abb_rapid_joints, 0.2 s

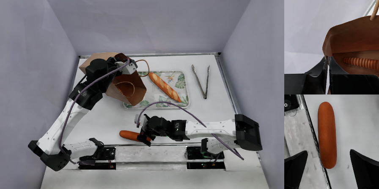R joints 77 75 41 -4 2 2, 87 47 122, 20 77 -61, 96 -27 -2, 83. L joints -36 66 83 -28 -21 58, 336 178 429, 95 -25 -20, -29 -43 -86, 3. Camera -162 32 969, 50 1 -87, -1 -100 -2
T_ROB_R: MoveAbsJ [76.6,75.0,41.5,-3.5,1.5,1.6], vmax, fine, tool0;
T_ROB_R: g_MoveTo 82.6;
T_ROB_L: MoveAbsJ [-36.3,66.2,82.8,-28.2,-21.0,57.7], vmax, fine, tool0;
T_ROB_L: g_MoveTo 3.3;

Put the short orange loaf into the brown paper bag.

T_ROB_R: MoveAbsJ [77.1,78.6,42.1,-1.9,1.7,0.7], vmax, fine, tool0;
T_ROB_R: g_MoveTo 82.9;
T_ROB_L: g_MoveTo 0.0;
